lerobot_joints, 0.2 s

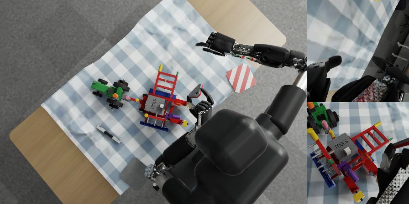R joints -18 -82 14 -104 26 8 -16, 394 -286 141, 66 33 -68, 53 44 72, 50, tips 15 12 147, -2 86 141, -2 40 81, -17 39 79, -33 39 78. L joints -55 11 -64 -115 -138 31 -35, 260 -96 244, 88 -44 -16, -18 -64 75, 61, tips 8 8 147, 22 92 138, 14 40 79, 28 40 75, 44 41 72. Camera 292 112 1104, 7 -7 -99, -70 -72 0
{"right_j1.pos": -17.5, "right_j2.pos": -81.6, "right_j3.pos": 14.4, "right_j4.pos": -103.8, "right_j5.pos": 25.9, "right_j6.pos": 7.7, "right_j7.pos": -16.1, "right_grip.pos": 52, "right_thumb_x.pos": 15.3, "right_thumb_y.pos": 12.0, "right_thumb_z.pos": 146.5, "right_index_x.pos": -1.8, "right_index_y.pos": 86.0, "right_index_z.pos": 140.8, "right_middle_x.pos": -2.1, "right_middle_y.pos": 39.9, "right_middle_z.pos": 81.3, "right_ring_x.pos": -16.7, "right_ring_y.pos": 38.9, "right_ring_z.pos": 79.2, "right_little_x.pos": -33.1, "right_little_y.pos": 39.3, "right_little_z.pos": 78.4, "left_j1.pos": -55.5, "left_j2.pos": 11.4, "left_j3.pos": -63.6, "left_j4.pos": -115.4, "left_j5.pos": -137.8, "left_j6.pos": 30.8, "left_j7.pos": -35.4, "left_grip.pos": 63, "left_thumb_x.pos": 7.8, "left_thumb_y.pos": 7.6, "left_thumb_z.pos": 147.1, "left_index_x.pos": 22.3, "left_index_y.pos": 91.8, "left_index_z.pos": 137.9, "left_middle_x.pos": 13.7, "left_middle_y.pos": 40.4, "left_middle_z.pos": 79.0, "left_ring_x.pos": 28.0, "left_ring_y.pos": 39.8, "left_ring_z.pos": 75.2, "left_little_x.pos": 44.2, "left_little_y.pos": 40.5, "left_little_z.pos": 72.0}

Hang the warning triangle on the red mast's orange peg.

{"right_j1.pos": -17.5, "right_j2.pos": -81.6, "right_j3.pos": 14.4, "right_j4.pos": -103.8, "right_j5.pos": 25.9, "right_j6.pos": 7.7, "right_j7.pos": -16.1, "right_grip.pos": 49, "right_thumb_x.pos": 15.3, "right_thumb_y.pos": 11.7, "right_thumb_z.pos": 146.5, "right_index_x.pos": -1.8, "right_index_y.pos": 86.2, "right_index_z.pos": 140.8, "right_middle_x.pos": -2.1, "right_middle_y.pos": 39.9, "right_middle_z.pos": 81.3, "right_ring_x.pos": -16.7, "right_ring_y.pos": 38.9, "right_ring_z.pos": 79.2, "right_little_x.pos": -33.1, "right_little_y.pos": 39.4, "right_little_z.pos": 78.3, "left_j1.pos": -49.4, "left_j2.pos": 8.2, "left_j3.pos": -64.9, "left_j4.pos": -115.0, "left_j5.pos": -141.1, "left_j6.pos": 33.8, "left_j7.pos": -40.7, "left_grip.pos": 48, "left_thumb_x.pos": 7.8, "left_thumb_y.pos": 7.3, "left_thumb_z.pos": 147.1, "left_index_x.pos": 22.3, "left_index_y.pos": 91.9, "left_index_z.pos": 137.9, "left_middle_x.pos": 13.7, "left_middle_y.pos": 40.4, "left_middle_z.pos": 79.0, "left_ring_x.pos": 28.0, "left_ring_y.pos": 39.8, "left_ring_z.pos": 75.2, "left_little_x.pos": 44.2, "left_little_y.pos": 40.5, "left_little_z.pos": 72.0}
